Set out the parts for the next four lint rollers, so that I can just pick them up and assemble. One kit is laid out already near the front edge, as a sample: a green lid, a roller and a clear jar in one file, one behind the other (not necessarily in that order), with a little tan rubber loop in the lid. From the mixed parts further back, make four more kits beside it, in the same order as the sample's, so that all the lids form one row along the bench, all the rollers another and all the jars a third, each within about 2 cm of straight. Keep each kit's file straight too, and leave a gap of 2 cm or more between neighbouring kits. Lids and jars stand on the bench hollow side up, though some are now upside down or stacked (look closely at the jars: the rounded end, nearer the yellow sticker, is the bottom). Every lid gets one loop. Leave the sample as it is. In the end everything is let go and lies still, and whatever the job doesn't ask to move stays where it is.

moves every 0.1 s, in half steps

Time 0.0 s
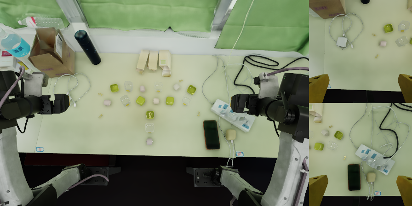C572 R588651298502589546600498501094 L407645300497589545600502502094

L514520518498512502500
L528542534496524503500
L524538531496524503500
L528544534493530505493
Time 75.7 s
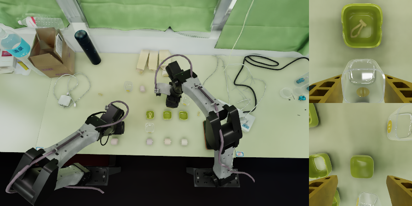C572 R523716330484599504512498599066 L451718290500599517600500500049

R503558492496500498500 L500500500500498502522
R506554487494500497500 L498500502502498502514
R505546491 L504472513506498499500
R500532502502500500500 L509446521511498495500
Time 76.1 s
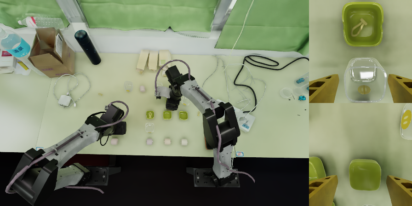C572 R523725329484599502512499599066 L450717289500599516600500500066

R497528508 L516428532517498492500
R500522498 L518422534515498492500
R502512496 L510434519508498497500
R502504498 L505446511
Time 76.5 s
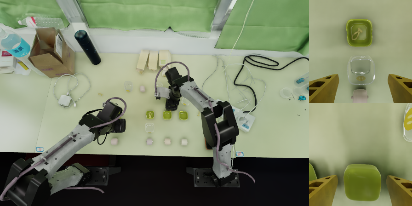C572 R523728329484599503512499599066 L451708291502598520600498500066

L503454510
L504464513
L503468510502498500500
L501470506
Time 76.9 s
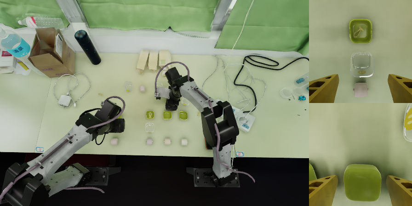C572 R523728329484599503512499599066 L451704290501598519600499500066

L501470508500498502500
L501472506
L501472506500500502500
L499472506
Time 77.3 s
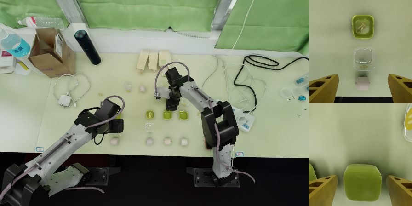C572 R523728329484599503512499599066 L450702288499599516600501500066

L503476510
L504482513
L506484513
L506484513
L504484513
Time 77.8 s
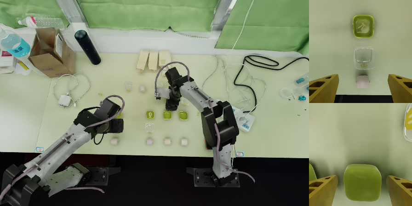C572 R523728329484599503512499599066 L450701288500599516600500500066

L505484511
L503488508
L501494506
L500498504
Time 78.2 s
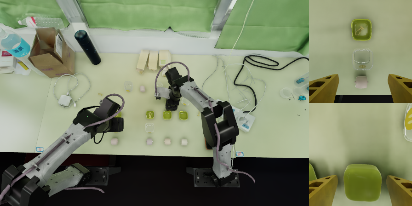C572 R523728329484599503512499599066 L451699289500599517600500500066

hold
hold
hold
R500498500500500500465
R500498500500500500465
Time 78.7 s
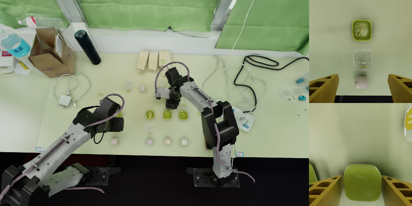C572 R523728329484599503512499599049 L451699290500598518600500500066

R500498500500500500482
R500498500500500500488
R500498500500500500488
R500498500500500500488
R495470507503502504490 L504498502504504497500
R490442515507502507490 L507496505511510493500
R485414526511504511490 L509494505515514490500
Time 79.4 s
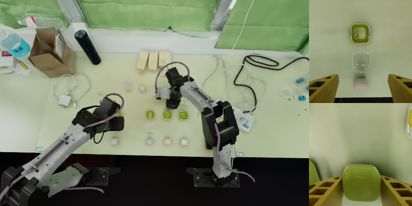C572 R524728328485599501512501599044 L452697291503597522600498499066

R478404533514504514490 L504500497511514491500
R470410529503510523490 L503510490511520491500
R468424514486516529490 L511512493514526486500
R465432506475522535490 L513510496518530482500
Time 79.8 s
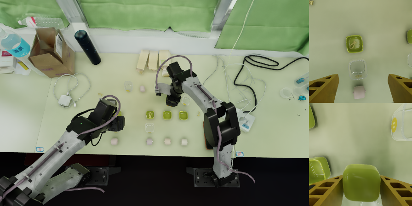C572 R523719329479598498516506599044 L453695293511593535599492490066

R457440503471526539490 L515508494521532480500
R454456494467526538490 L515510492520534482500
R451460490465526538490 L517512490518534482500
R449458492465526540490 L517514492518536482500
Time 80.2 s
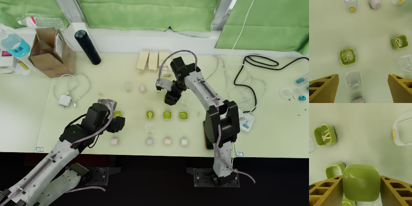C572 R519714326464592485526525593044 L455692296526584548596485475066

R448454494465528540490 L519514490519536480500
R449454492465528540490 L521514491521538480505
R449452492463528540490 L524514489521538480505
R450458484459526539490 L526514487521540480500
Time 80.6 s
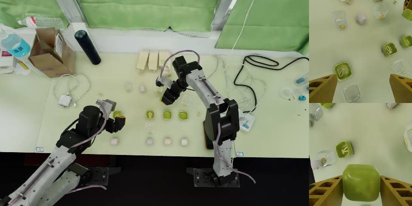C572 R513711323448582475532546583044 L456691298542571556589481459071

R452464480457526537490 L526514485521540480500
R452456480457528539490 L528512485521540480500
R454450480457528539490 L528512483521542480500
R456446478455528539490 L528512483521542480500
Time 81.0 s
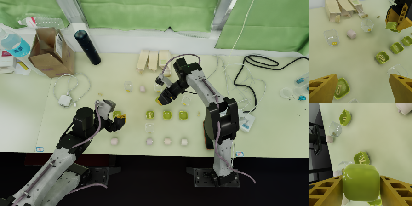C572 R507708318433567468533566568044 L458688300557555561580481443071

R456436480459528539490 L529518481519542480500
R456432478459528539490 L529524477517542480500
R459426477457526539490 L529526475517542480500
R459416475455526539490 L529524475517542480500
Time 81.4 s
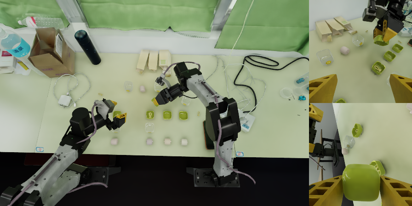C572 R501706316419549468530581550044 L461686303571537560568485428071

R457416472453526538490 L528524473514542482500
R460420467447524536490 L528526471514542482500
R461424459437522533490 L526526471514542482500
R459432455430518532490 L526528471512542481505
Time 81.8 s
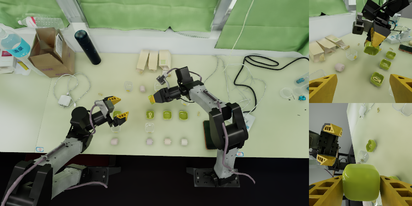C572 R494700316406529479518590541044 L464685305583518553554494416072

R460442451420516526490 L524528471512540481505
R458454450414514524490 L537522476508538483505
R451464456416514524490 L548518484504534484500
R459474461424508515490 L540512487497526490500
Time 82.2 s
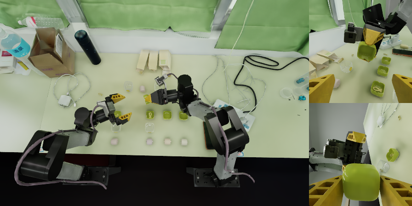C572 R487691312402507483501596529044 L468685306591504542542502409078

R460498469429504503490 L543508493493518495500
R464518481440504495490 L543508493492512497500
R467510490464504496490 L547508498494510497500
R471498492484502500490 L538514503492506499500
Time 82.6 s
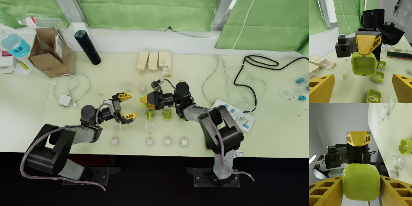C572 R483690308402502483501600506044 L475685306593503535535501406078

R475498493492502499490 L528512505494502499500
R478502495494502499490 L522512505
R484502496 L520516502492500501500
R486500496 L520516500492502501500
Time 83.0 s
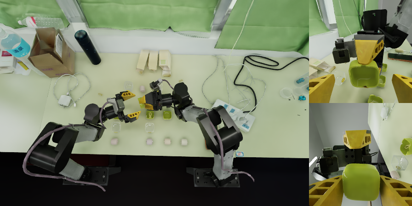C572 R482690307401502484501600504044 L479684308593502536535502407078

R488500497 L520516500492502501500
R488500497 L518518502492502501500
R488500497 L516520500492502501500
R488502497 L510520499492502501500
